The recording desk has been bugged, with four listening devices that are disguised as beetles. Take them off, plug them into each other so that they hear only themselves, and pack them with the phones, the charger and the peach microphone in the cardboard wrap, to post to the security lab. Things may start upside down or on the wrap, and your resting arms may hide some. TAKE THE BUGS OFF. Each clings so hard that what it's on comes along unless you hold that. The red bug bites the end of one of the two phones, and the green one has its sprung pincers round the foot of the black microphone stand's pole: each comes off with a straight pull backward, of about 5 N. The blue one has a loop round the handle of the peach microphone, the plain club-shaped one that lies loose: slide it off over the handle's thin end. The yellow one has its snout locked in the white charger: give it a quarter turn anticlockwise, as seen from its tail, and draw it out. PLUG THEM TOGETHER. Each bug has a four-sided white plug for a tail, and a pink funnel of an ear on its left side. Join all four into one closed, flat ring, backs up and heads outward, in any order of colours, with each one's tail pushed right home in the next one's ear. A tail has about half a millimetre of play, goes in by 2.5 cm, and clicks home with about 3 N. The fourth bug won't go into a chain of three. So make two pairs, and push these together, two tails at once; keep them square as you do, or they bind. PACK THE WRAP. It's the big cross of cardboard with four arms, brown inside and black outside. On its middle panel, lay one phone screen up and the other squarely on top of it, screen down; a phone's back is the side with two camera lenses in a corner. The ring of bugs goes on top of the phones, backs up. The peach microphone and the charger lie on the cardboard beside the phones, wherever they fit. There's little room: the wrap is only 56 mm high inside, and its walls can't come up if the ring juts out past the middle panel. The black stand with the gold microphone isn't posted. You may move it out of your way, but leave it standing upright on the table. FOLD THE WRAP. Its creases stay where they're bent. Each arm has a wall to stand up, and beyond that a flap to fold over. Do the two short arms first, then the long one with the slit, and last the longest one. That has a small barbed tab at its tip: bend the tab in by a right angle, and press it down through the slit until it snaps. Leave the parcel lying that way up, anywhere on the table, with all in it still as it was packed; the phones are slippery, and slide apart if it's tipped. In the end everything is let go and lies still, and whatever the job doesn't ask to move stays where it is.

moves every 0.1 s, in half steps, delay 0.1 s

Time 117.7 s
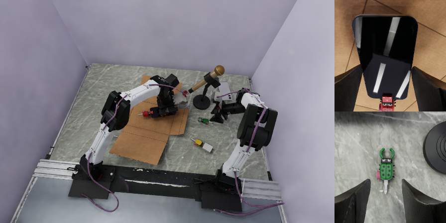C558 R564715374423561519525502597047 L501722386523597506519501402072

L528426451520540496490
L533414443526550496490
L539404446529554493490
L546408452531556491490
L544420454531556493490
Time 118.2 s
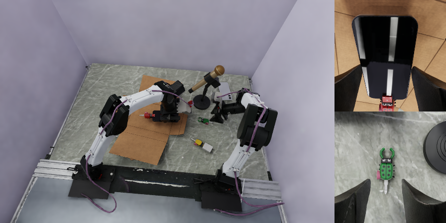C558 R564715374423561518525503597047 L505717374521598506496506400072

L538436450530556495490
L536444450528556497490
L538446450528558497490
L542444452528558497490
L542446450528558497490
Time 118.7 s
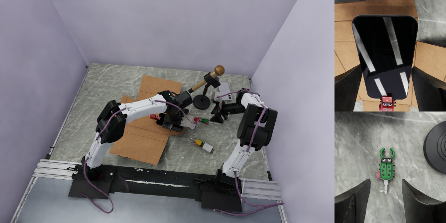C558 R564715374423561518525503597047 L512714361521597508464515408072

L542448450526558498490
R487474493497508494506 L536452456524552498490
R473448486495518490506 L533454463524548498490
R464428481493524487505 L527454469522542498490
R452408478494528482500 L527458467522542498490
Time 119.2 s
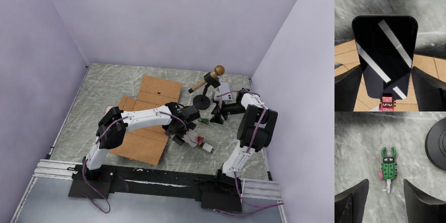C558 R564714372425563520530506595052 L518714349519598509436520426072

R446406479494532480500 L529458465520542498490
R454432478488532483500 L527460469518538498490
R453446472484540481500 L529466463518542500490
R453450472482544480500 L530476459518546502490
R466464479486538481500 L523476472516538500490
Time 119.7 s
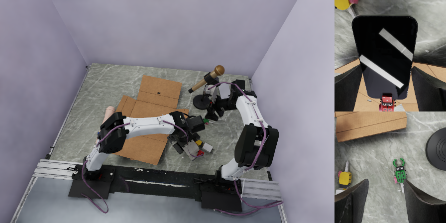C558 R554698368436571528544505590053 L523714340518598511420521444072

R462460479490540481500 L521486470514538505490
R462460481492546479500 L519496470515538507490
R452460478490550475500 L520504474513536509490
R442452477493552472500 L518510476513534511490
R446450481493556472500 L514512481511528511490
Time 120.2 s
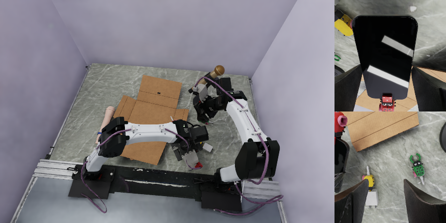C558 R544693362451582530561507579053 L527714333517598512409521463072

R454450482495562472500 L511504491509520507490
R458458480495564472500 L508490501508514503490
R458470476495564470500 L509482507508510499490
R458486476493562471500 L507480509506506497490
R458502478491562471500 L507480509506506497490
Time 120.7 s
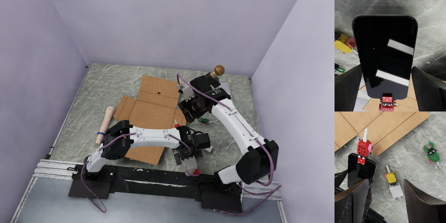C558 R531687356474591533579500561053 L528718329514598512405517472072

R464514479493560472500 L507480507506504497490
R472516483498554476500 L505480508506504497490
R481510490502544480500 L507480507506504497490
R486504495506536483500 L507482505
R488500501509530487500 L509482505
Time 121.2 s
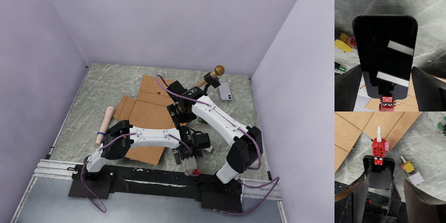C558 R522692350497596528591491540053 L528718330514598514405517474072

R490498503509522491500 L506486503
R495500507509516493500 L504488500
R497500514512510495500 L502492500
R498502516512508497500 L500494500
R498506518512504497500 L500494500
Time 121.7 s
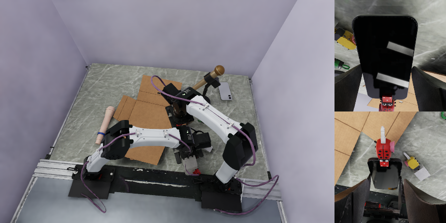C558 R521694349503596527594488531053 L529717330515598515405518475072

R498510518512504497500 L500494500
R498510518512504497500 L500494500
R497508514512502495500 L500494500
R499506514510502495500 L500494500
R499504512510502495500 L500494500
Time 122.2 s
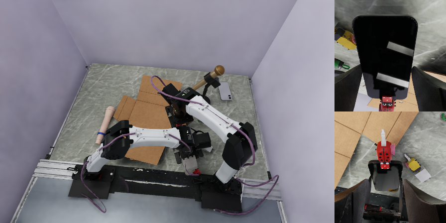C558 R521695350503596527595488530053 L529717330515598515405518475072

R501502514510502495500 L500494498
R499502512510502497500 L500494500
R499502510510502497500
R499502508508502497500
hold
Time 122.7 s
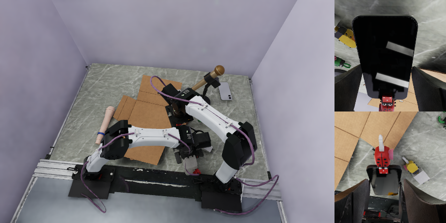C558 R521696351505595530595486529053 L529715330516598515405519475072

hold
hold
hold
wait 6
R496514502504498504500
R493526507509496505500
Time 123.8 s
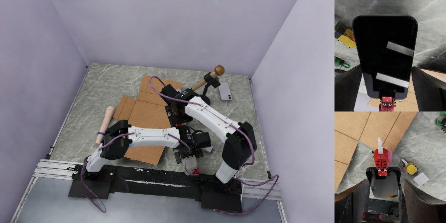C558 R521696352506595532595484528053 L529715330515598515405519475072

R489532511513496507500
R488522517513496509500
R486508523515496509500
R488502525513496509500
R494502521511498505500
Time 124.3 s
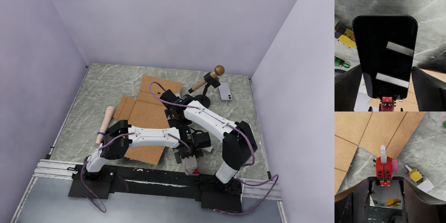C558 R520704352505594533595485528053 L529715330515598515405519475072

R498500516508498503500
R497502514506496503500
R499506514504496502500
R501508514
R501504514
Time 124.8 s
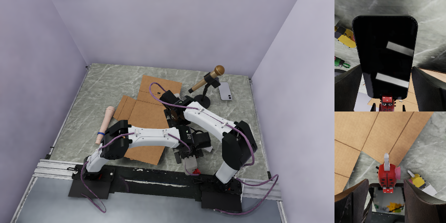C558 R519705354503593536595486528053 L529715330515598515405519475072

R503504512
R503502510
R505504508
R505504508
R507504507
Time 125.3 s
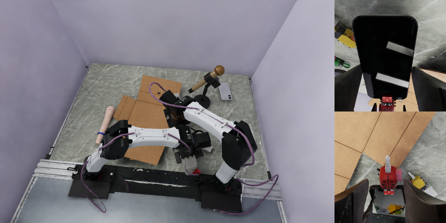C558 R519705354502593536595487529053 L529715330515598515405519475072

R507502507
R505502506
R502502504
hold
hold
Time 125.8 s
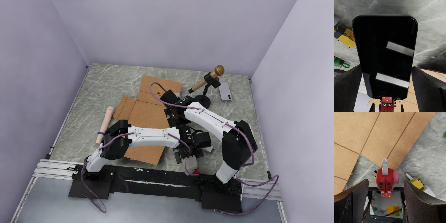C558 R519705355502593537594486530053 L529715330515598515405519475072

hold
R500502498500500500460
R500502498500500500460
R500502498500500500460
R500500498500500500471
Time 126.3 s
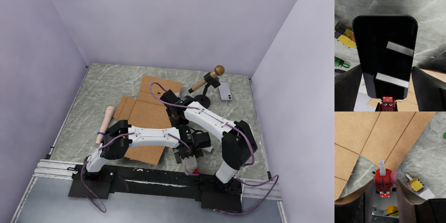C558 R519706355502593537594486530031 L529716330515598515405519475072

R500500498500500500471
R500500498500500500471
R497496508
R494492517
R490490523
R489486529
R487484531
R487482535
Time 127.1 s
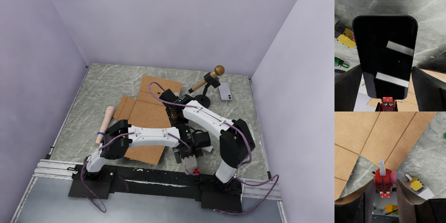C558 R519706356504594535594485530031 L528716331515598515405519475072

R485478538507500505490 L502502496
R484476542507502505490 L502502496
R484476542509502505490 L502502496
R484478540511502505490 L502502496
R485478536511500507490 L501502494
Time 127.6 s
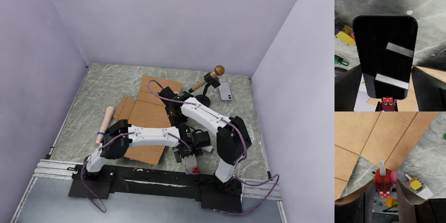C558 R519706357505595532594485531031 L528715332515598516405519474072

R485476536513500507490 L501502494
R485476536513500507490 L501502494
R485478536513500507490 L501502494
R487478533513500507490 L501502494
R488482527511502507490 L501504494
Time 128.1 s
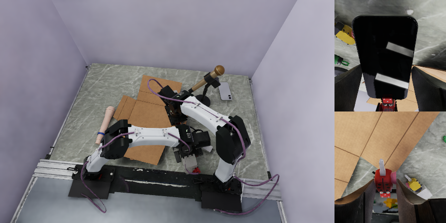C558 R518705358505595532594485531031 L528715332515597517405519474072

R488486521511500505490 L501504492
R489490515509500505490 L499504492
R491492511506500503490 L499504492
R505504489 L498504502
R514510475489500493490 L495502513
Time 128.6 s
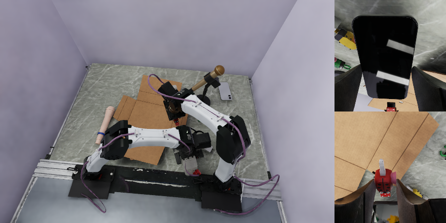C558 R515702365499591541595488529031 L529715329516598514405519476072

R516510474489500493490 L495502513
R516510474489500493490 L495502513
R514508477491500495490 L495502513
R510508481494500497490 L495502513
R505506487 L495502511
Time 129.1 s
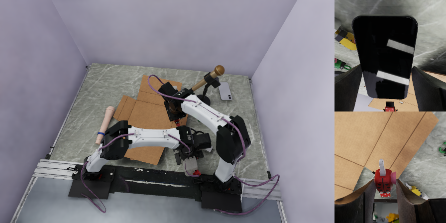C558 R516703363501592539595486529031 L529715329516598514405519476072

R503506490 L497502510
R501504492 L497502508
R499504494 L497502506
L498502502
R496496498
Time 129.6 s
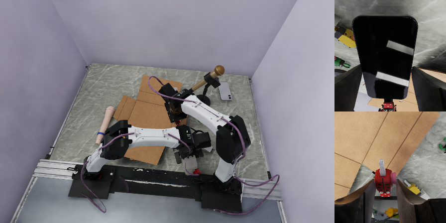C558 R517704362503593537594485530031 L529715330515598515405519475072

R496496500
R496494500
R496494500
R496494500
R496496502
R498498502
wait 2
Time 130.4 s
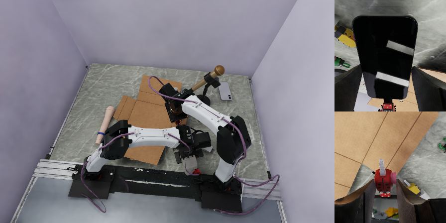C558 R517703362503593537594486530031 L529715330515598515405519475072

R507490511 L487492487
R520480522 L476480476
R531468531 L465468467
R542456538498498500490 L462444461500498496490
R551454527496492498490 L466426481499492486490
R555462509490486499490 L468426499496486482490
R571484485482478496490 L460442526492476483490
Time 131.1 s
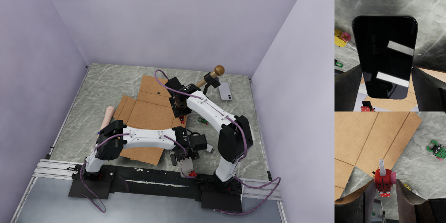C558 R523699366502593537595487528031 L523713327514598514405517474072

R582494470478472496490 L454456544490468483490
R579502468478470496490 L453466551488468483490
R583520460475468494490 L455470550488466483490
R581534460473468494490 L464470546488468479490
R582544458471466495490 L466470545486468477490
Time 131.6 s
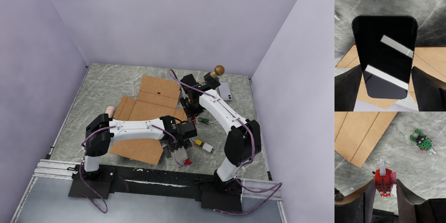C558 R537698363500596528591489540031 L512709336515598514412520457072

R559534468478474496490 L479476530490476481490
R556534471480474496490 L479480532488476481490
R556536473480472498490 L479484532488474481490
R571548467478470498490 L468488541486470481490
R556536477482478500490 L475484534491476485490
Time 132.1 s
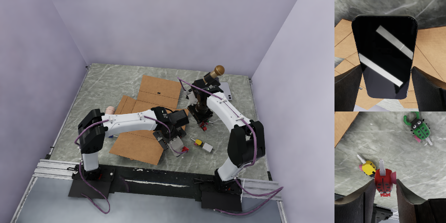C558 R550705357500599515585492552031 L505709345518598511422521441072

R552542481484476500490 L475482536490474483490
R547546484486474501490 L477486536488474483490
R552558479484474501490 L470490543486470481490
R552560481484478501490 L459494556484466483490
R543554490486480501490 L457498558484464483490
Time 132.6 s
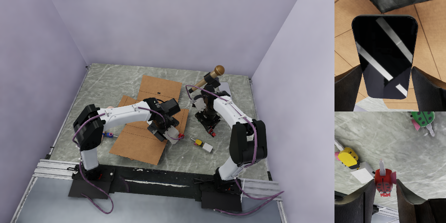C558 R561714352501600505579496561031 L496710355519598509435519427072

R530548495488482503490 L464498548484468483490
R520556496490486503490 L466508545483468486490
R513564493490488503490 L464518546481468488490
R507564493490492503490 L468522541481470490490
R504556498492494503490 L468534543479470492490
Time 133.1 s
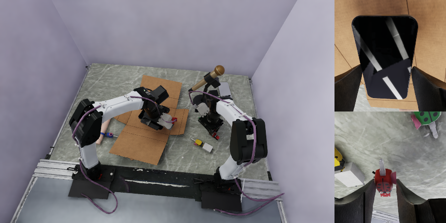C558 R566721351501600502575497566031 L485712367522597506454516413072

R502546502492496503490 L473536537479472494490
R502540502494496503490 L483530534481474492490
R502532498492498503490 L496514526487482491490
R503526494492498503490 L504504524489484489490
R503522492490498503490 L508500519491488489490
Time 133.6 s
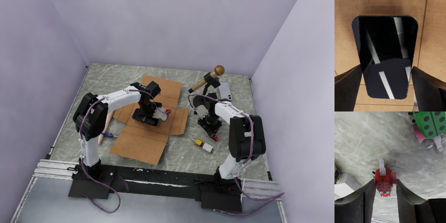C558 R566726352501600503574497567031 L476720373519598500469506405072

R503520490490498503490 L506504518489488489490
R503518490490498503490 L505504514491490491490
R503518488490498503490 L511504507493492491490
R503516490490498503490 L516504504495496490490
R501512492494498503490 L520506502495498490490
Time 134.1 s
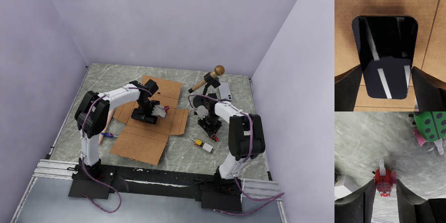C558 R567728352501600501574499568031 L474722376520598498474504403072

R500504496 L518512502495498490490
L516516500495498492490
L516512500495498492490
L514510499495498492490
L512508495495498492490
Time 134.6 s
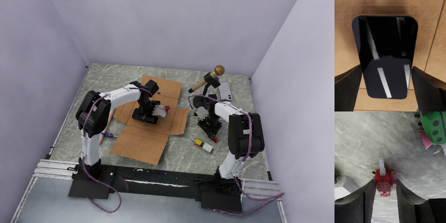C558 R567729351500600499573501568031 L475723377521598499474504403072

L512506495495498492490
L509506493493498493490
L509506491493498493490
L507504491493498495490
L505504493496498496490
